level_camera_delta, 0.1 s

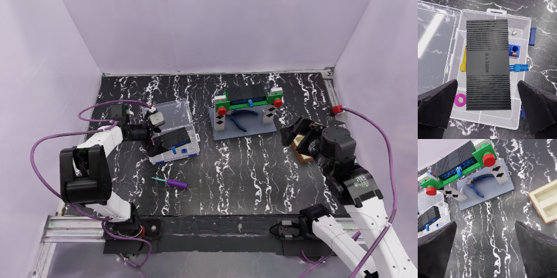R 253 668 413, -11 37 92, 91 41 -6, 86. L -202 855 511, 76 56 33, 39 1 -92, 86. Camera 939, -2 86 51, 100 2 0

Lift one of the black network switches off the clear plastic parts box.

L501515501500500501500
